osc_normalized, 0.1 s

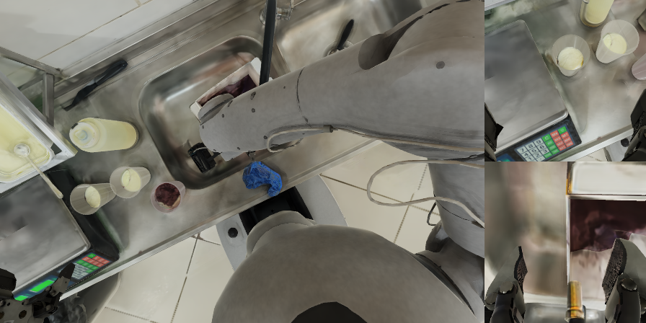R 324 -8 176, 0 -2 -100, 99 14 0, 76. L 251 452 390, 73 -30 -61, -37 -93 1, 121. Camera 290 -13 889, -7 4 -100, -44 -90 0

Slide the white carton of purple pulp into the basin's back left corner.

[-0.006, -0.001, -0.025, 0.005, 0.004, -0.004, -0.24, 0.000, 0.000, 0.000, 0.000, 0.000, 0.000, -1.00]
